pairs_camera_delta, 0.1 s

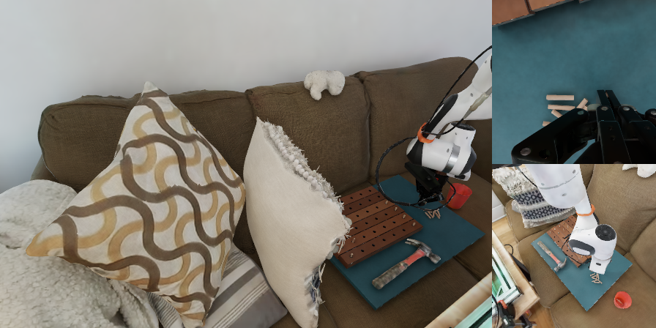R 681 149 1193, -4 79 61, -21 -61 77, 4. Camera 880, 5 -80 -60

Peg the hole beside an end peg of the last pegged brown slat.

position x=-10 y=+2 z=+11 rotation rx=-0.5 ry=+0.9 rz=+1.3 grip=-4
